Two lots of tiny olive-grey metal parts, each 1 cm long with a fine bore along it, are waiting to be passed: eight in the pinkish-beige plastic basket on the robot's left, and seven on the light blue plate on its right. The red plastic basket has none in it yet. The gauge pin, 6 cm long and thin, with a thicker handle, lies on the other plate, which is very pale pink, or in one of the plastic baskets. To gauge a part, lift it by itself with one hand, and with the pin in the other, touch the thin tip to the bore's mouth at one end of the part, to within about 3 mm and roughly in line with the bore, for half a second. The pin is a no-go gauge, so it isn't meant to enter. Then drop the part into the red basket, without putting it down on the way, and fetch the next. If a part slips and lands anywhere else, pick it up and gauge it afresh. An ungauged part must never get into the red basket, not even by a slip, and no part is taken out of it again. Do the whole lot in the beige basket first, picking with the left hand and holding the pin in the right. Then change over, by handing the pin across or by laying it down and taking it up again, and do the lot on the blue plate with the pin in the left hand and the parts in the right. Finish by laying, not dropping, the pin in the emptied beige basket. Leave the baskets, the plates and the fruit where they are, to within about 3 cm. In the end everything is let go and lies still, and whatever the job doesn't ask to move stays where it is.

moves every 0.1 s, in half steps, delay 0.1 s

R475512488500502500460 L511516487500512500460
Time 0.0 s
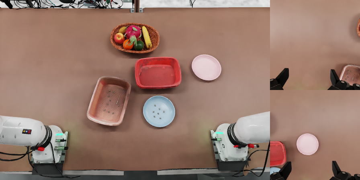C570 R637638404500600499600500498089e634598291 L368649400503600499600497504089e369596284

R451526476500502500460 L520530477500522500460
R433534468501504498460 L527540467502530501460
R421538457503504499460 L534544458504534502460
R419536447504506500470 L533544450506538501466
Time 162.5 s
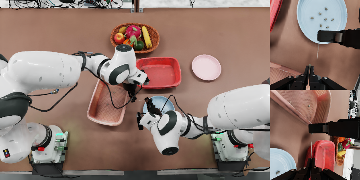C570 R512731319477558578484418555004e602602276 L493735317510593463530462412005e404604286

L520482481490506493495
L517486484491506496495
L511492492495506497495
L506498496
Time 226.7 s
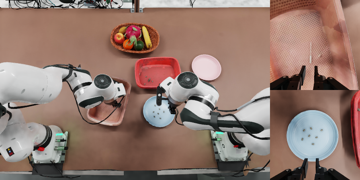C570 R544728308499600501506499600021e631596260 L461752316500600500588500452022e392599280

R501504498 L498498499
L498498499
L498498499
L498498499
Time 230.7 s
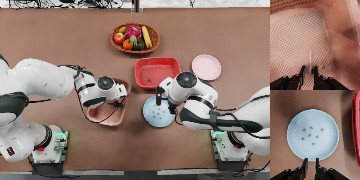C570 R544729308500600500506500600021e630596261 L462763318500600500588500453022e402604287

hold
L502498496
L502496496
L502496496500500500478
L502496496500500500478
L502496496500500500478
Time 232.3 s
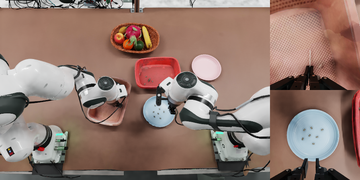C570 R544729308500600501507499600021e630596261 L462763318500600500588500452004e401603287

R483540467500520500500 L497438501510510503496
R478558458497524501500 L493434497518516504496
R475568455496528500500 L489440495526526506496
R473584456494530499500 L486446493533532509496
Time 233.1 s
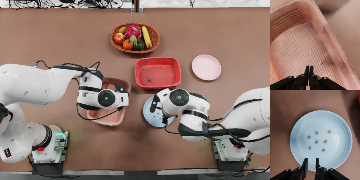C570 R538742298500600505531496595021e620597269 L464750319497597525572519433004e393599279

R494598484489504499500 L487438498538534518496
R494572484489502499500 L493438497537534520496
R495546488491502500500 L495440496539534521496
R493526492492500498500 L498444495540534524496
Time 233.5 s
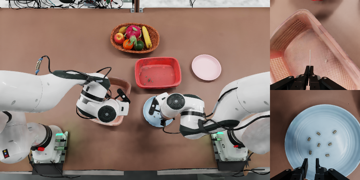C570 R538754297500600503533497594021e612599280 L463744319494590543557538427004e389597275

R494516495 L503448495540532524496
R495514496 L507452495539532526496
R498514495 L510456494538530527496
R500516496 L508468497528522520496
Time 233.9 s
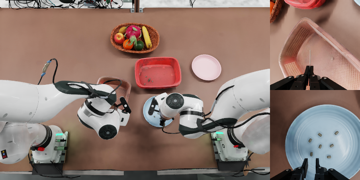C570 R537754297499600502533498594021e610600282 L463737318493580560538558428004e388597272

R498514495 L511476496525520521496
R498510495 L512482497524518523496
R498504495 L512488497524518525496
R497500496 L517492493524520527496
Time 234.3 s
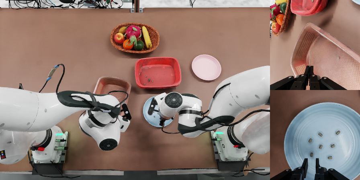C570 R537757296500600500533500594021e609600285 L464733318492570571526570434004e390597270

R499496497 L519496489525520530496
R500494500 L518498491523518531496
R502496501 L515502492517514524496
R504496502 L513504495509508518496
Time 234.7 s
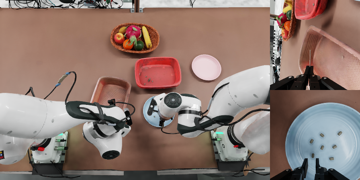C570 R537757296500600499533500594021e608601285 L465731317492560579514580441004e394598269

R503496504 L509504500505506513496
R503496504 L505500503502504510496
R504496502 L505498503502504510496
R504496502 L504498502502504510496
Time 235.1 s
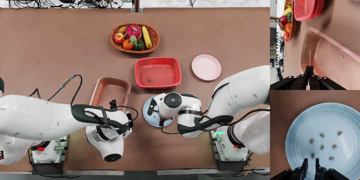C570 R537757296500600499533500594021e608601285 L466732316491558581510581443004e398599269

R504496502 L504500502501502507496
R504496502
R504496502 L501504498
R504496502
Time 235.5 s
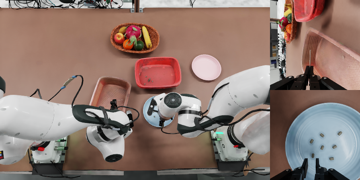C570 R537757296500600499533500594021e608601285 L467731316491557581507582443004e398600269

R504496502
R504498500
R505500498
R505500498
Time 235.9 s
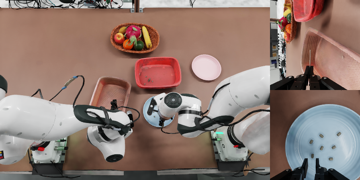C570 R537756296500600500533500594021e608600285 L467732316490557581506582443004e399600269

R505500498
hold
hold
hold
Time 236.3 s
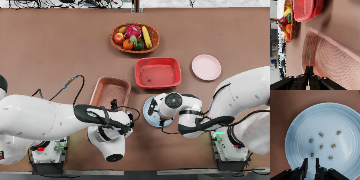C570 R537756296500600500533500594021e609600284 L467732317490557581507582443004e399600269

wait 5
R496510498500510500500
R496518498499516502500
R495524497499522502500
R494528499499520502500
R490530497499514502500
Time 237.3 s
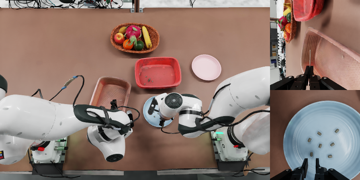C570 R538757296501600501539499592021e608600284 L466732316490557581507582443004e399600269

R489534495498508504500
R487534494496506503500
R486534493496504503500
R486532493
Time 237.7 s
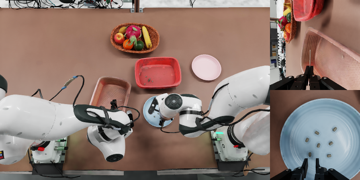C570 R539758297502600502542498591021e608601285 L466732316490557581507582443004e399600269

R483528494
R483526494496502505500
R482526496496502505500
R482524496
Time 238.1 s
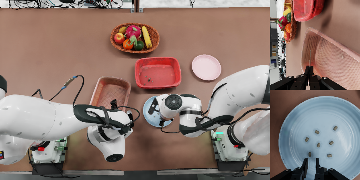C570 R539759296502600502542498591021e607601286 L467732316490557581507582443004e399600269

R482526496
R482526496
R482526496
R482524496
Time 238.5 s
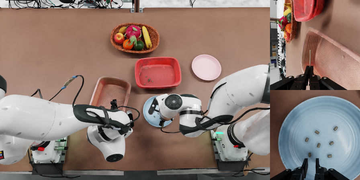C570 R539759296501600501542498591021e607601286 L467732316490557581507582443004e399600269

R482524496
R482522496
R482522496
R485522495
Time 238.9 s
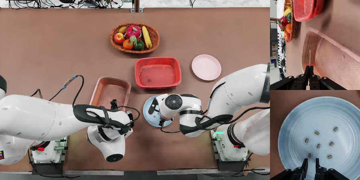C570 R538760297501600501542498591021e606602287 L467732316490557581507582443004e399600269

R489518495
R494512495
R497504496
R500500500
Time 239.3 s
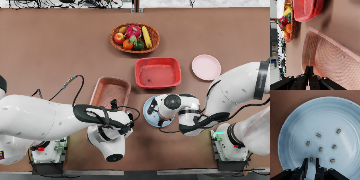C570 R537762296500600500543500590021e604603290 L467732316490557581507582443004e399600269

hold
R500498500
R503496499
R503494499
R503492499
R503490499
R505490498
R505488498
R505486498
R507484499
R507482499
R507482499
R509482500
R511482501
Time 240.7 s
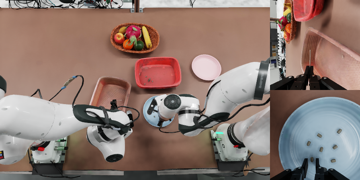C570 R537762296500600500543500590021e604603290 L466732316490558581507582443004e398600269

R512484503
R513484506
R514486507
R515488505
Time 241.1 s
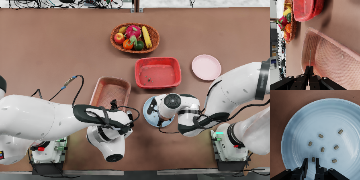C570 R536761296499600498543502590021e605603289 L466732316490558581507582443004e398600269

R514492503
R511496501
R504498500
hold
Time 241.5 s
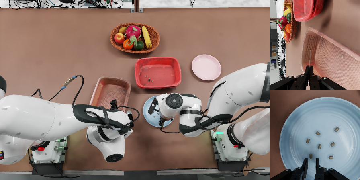C570 R538760296500600500543500590021e606602287 L466732316490558581507582443004e398600269

R496502498
R496504498
R496504498
R496488498
R496472498
R496478498
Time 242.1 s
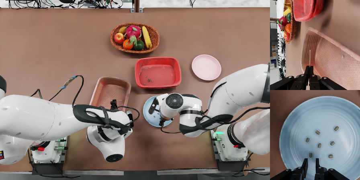C570 R538759296500600499543501590021e607601287 L466732316490558581507582443004e398600269

R496486503
R498496504
R501506503
R501512503
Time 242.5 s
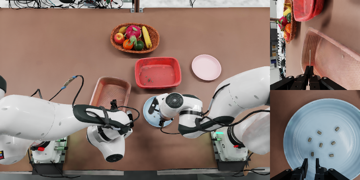C570 R538757295500600499542501591021e608600285 L466732316490558581507582443004e398600269

R499514502
R498516504
R496516503
R496516503
R496516500
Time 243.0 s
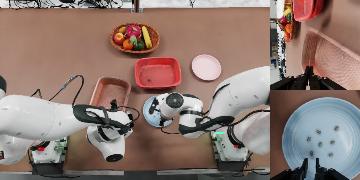C570 R539757296500600500542500591021e608600285 L466732316490558581507582443004e398600269

R494516499
R494516499
R494516499
R493516497
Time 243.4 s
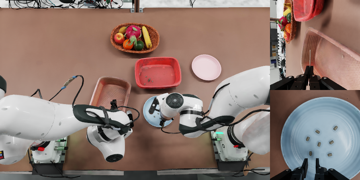C570 R539758296501600500542500591021e608601285 L466732316490558581507582443004e398600269

R489512495
R489508495
R490502497
R491498500
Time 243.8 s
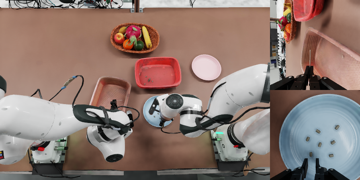C570 R539760295500600499543500590021e607602287 L466732316490558581507582443004e398600269

R495496502
R498496504
hold
hold
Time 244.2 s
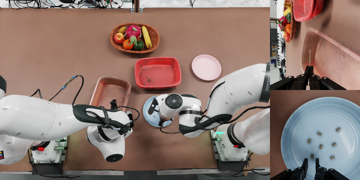C570 R538760296500600499543501590021e606602287 L466732316490558581507582443004e398600269

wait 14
R502500501
hold
hold
hold
hold
hold
R500502500
R500504500
hold
R499504497
R500502496
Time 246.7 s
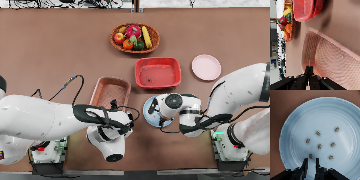C570 R538760296500600500542500591021e606602288 L466732316490558581507582443004e398600269

R498502495
R498502495
R498502495
R498502495
R498502495
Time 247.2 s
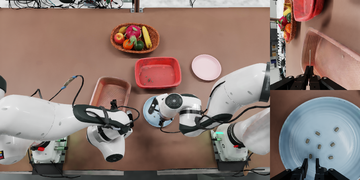C570 R538760296500600500543500590021e606602288 L466732316490558581507582443004e398600269

R500502496
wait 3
R498504499
R498506499
R498504499
R498504499
R498504499
R498504499
R498504499
R498504499
R498504499
R496502500
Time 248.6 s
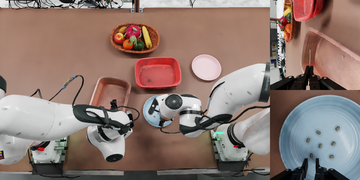C570 R538760296500600500543500590021e606602288 L466732316490558581507582443004e398600269

hold
hold
hold
hold
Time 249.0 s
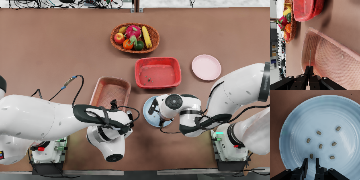C570 R538761296500600500543500590021e606602288 L466732316490558581507582443004e398600269

R497500501
R499502502
hold
hold
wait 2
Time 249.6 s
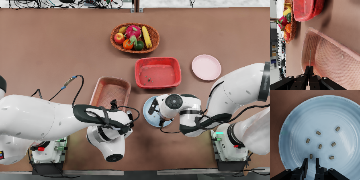C570 R538761296500600500543500590021e605602288 L466732316490558581507582443004e398600269

R498502499
R498504499
R498504499
hold
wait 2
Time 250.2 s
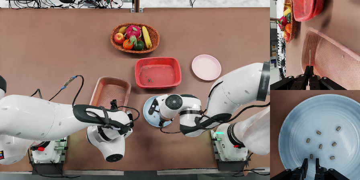C570 R538761296500600500543500590021e605603289 L466732316490558581507582443004e398600269

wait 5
R500486500
R500472500
R502470501
R506470501
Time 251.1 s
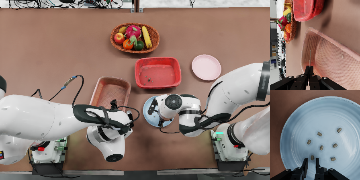C570 R537761295499600499543501590021e605603289 L466732316490558581507582443004e398600269

R513478506
R517486511
R517490511
R517492511
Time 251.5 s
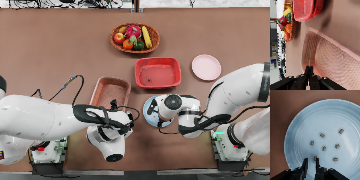C570 R536760295498600499544502590021e605602288 L466732316490558581507582443004e398600269

R517494511
R517494511
R517496511
R517496511
R518496509
R516496508
R516496508
R516496508
R514494509
R510494507
R507492503
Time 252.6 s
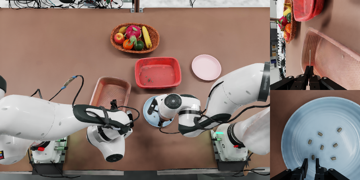C570 R537760295500600499543501590021e605602288 L466732316490558581507582443004e398600269

R504492500
R503492499
R501494498
hold
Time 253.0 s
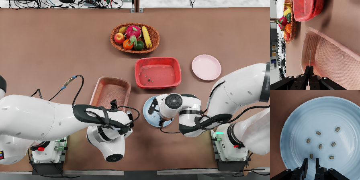C570 R538760296500600500542500591021e606602288 L466732316490558581507582443004e398600269

hold
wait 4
R497502496
R497502496
R497502496
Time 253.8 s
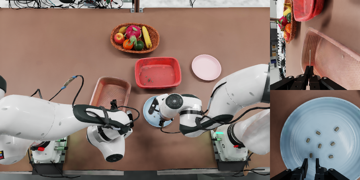C570 R538759296500600500542500591021e607601287 L466732316490558581507582443004e398600269

R499502497
hold
hold
hold
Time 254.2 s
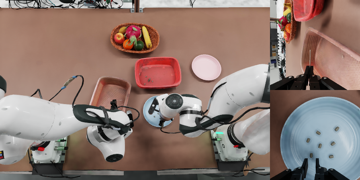C570 R538759296500600500543500590021e607601287 L466732316490558581507582443004e398600269

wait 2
R498504499
R498506499
R498506499
R498506499
R498506499
R498506499
R498506499
R498504499
R497502501
R495500502
R495500502
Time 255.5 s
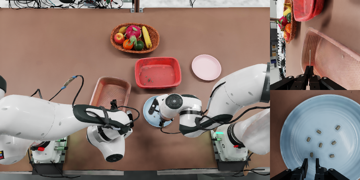C570 R539760295500600499543500590021e606602287 L466732316490558581507582443004e398600269

R495500502
R495500502
R495500502
R496500500
R496500498
hold
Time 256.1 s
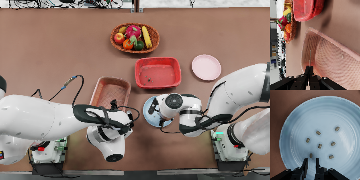C570 R538760296500600500543500590021e606602287 L466732316490558581507582443004e398600269

hold
hold
hold
R500502500
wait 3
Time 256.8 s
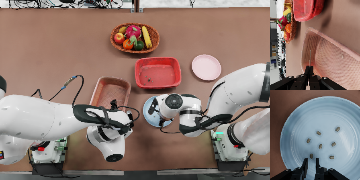C570 R538760296500600500543500590021e606602288 L466732316490558581507582443004e398600269

hold
hold
R500502500
R500504500
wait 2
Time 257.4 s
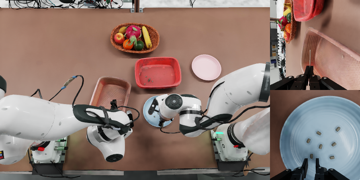C570 R538760296500600500543500590021e606602288 L466732316490558581507582443004e398600269

hold
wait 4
R500502500
hold
hold
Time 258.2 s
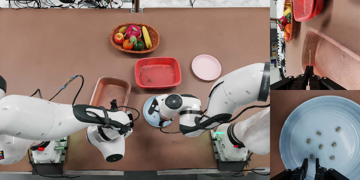C570 R538761296500600500543500590021e605602288 L466732316490558581507582443004e398600269

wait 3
R500502500
R500504500
hold
hold
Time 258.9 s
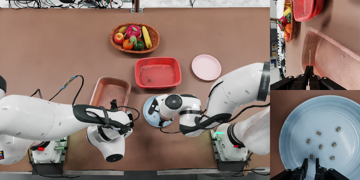C570 R538761296500600500543500590021e605602289 L466732316490558581507582443004e398600269

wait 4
R499500502
R496500503
R496500503
R496502503
